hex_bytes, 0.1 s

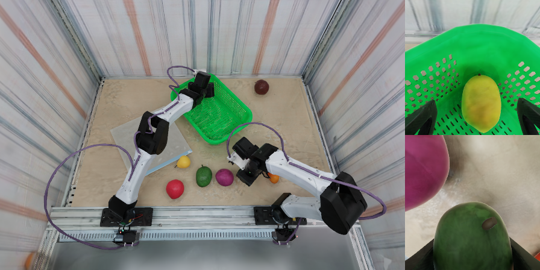R 179 901 318, -5 99 9, 65 -3 76, 50. L 4 872 770, 16 60 79, 98 -16 -7, 72. Camera 956, 0 87 49, 100 0 0

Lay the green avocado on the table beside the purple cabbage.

8028008108008008008A579F7FD88B8008008003E0
